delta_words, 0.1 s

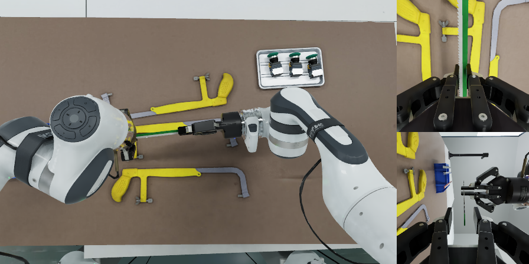R -32 717 69, -99 0 -11, 0 -100 0, 36. L -170 710 51, 0 100 0, -12 0 99, 13. Camera 889, 2 100 9, 100 -2 0

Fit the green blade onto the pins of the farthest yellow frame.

R right 0 close 4 L close 13
